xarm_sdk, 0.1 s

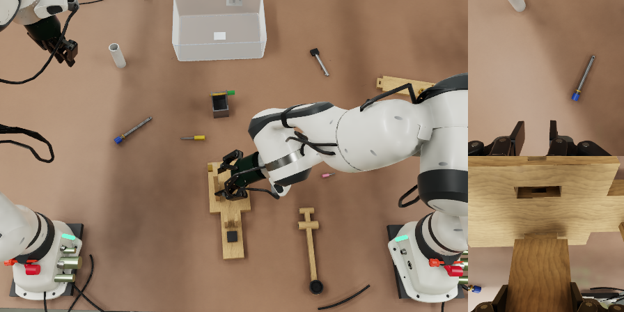R 165 47 97, -7 76 -65, -100 -9 0, 66. L 426 446 332, 0 -1 -100, -42 -91 1, 30. Camera -239 -15 1154, 42 1 -91, 0 -100 -1
right.set_servo_cartesian([165.4, 47.2, 96.7, 179.8, 49.4, -85.2])
right.set_gripper_position(632)
left.set_servo_cartesian([426.2, 446.0, 332.0, 179.7, -0.3, -24.9])
left.set_gripper_position(287)

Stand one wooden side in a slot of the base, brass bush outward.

right.set_servo_cartesian([161.2, 46.4, 84.5, 184.3, 49.4, -82.2])
right.set_gripper_position(251)
left.set_servo_cartesian([426.1, 445.9, 331.9, 179.7, -0.3, -24.9])
left.set_gripper_position(285)
